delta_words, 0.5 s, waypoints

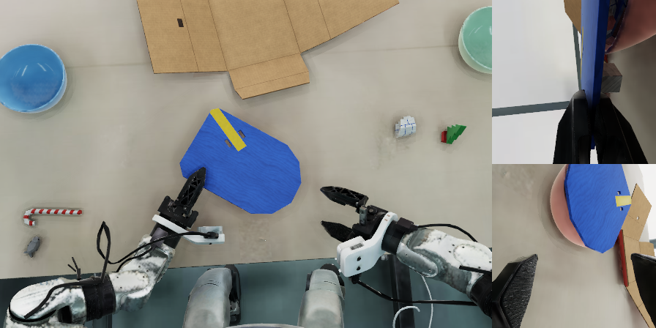R 134 733 92, -77 48 43, -11 -76 64, 72. L -74 753 152, 48 6 88, -9 100 -1, 4. Camera 826, 0 98 22, 100 0 0

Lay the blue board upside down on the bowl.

R right 0 open 1 L left 1 down 10 tipright 4 close 4
